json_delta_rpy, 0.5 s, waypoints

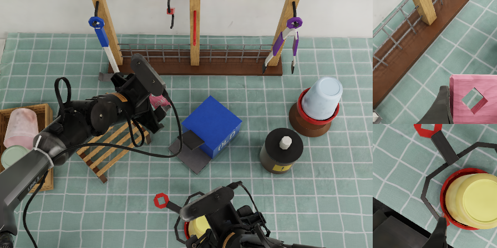R 116 -39 135, 34 21 -92, 51 -86 -1, 76. L 387 84 139, 54 -43 -73, -76 -63 -19, 61. Camera -4 -1 862, 41 2 -91, 2 -100 -2

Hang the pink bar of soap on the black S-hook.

{"right": {"position": {"x": 0.2, "y": -0.1, "z": -0.1}}, "left": {"position": {"x": 101.4, "y": -22.7, "z": 28.9}, "rotation": {"roll": 22.5, "pitch": -30.3, "yaw": -16.0}, "grip": 0.49}}
